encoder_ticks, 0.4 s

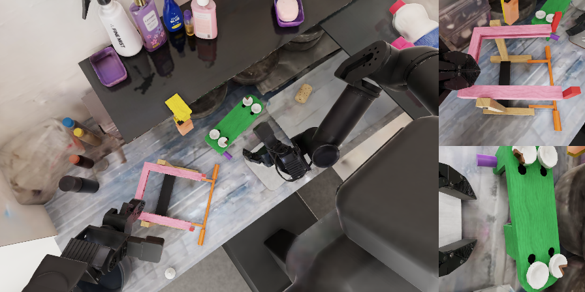R joints -61 -28 136 -107 -101 -33 -64, 295 -73 5, 51 5 -86, 9 -100 0, 70. L joints 95 80 69 -118 -27 -22 -35, 317 350 191, 29 -30 -91, -63 66 -42, 0. Camera 188 155 950, 18 -12 -98, -56 -83 0
1353,1730,3592,827,898,1671,1324,70,3126,2956,2830,705,1745,1794,1655,0

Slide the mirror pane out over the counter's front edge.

1380,1739,3606,819,925,1652,1296,70,3126,2956,2830,705,1745,1794,1655,0
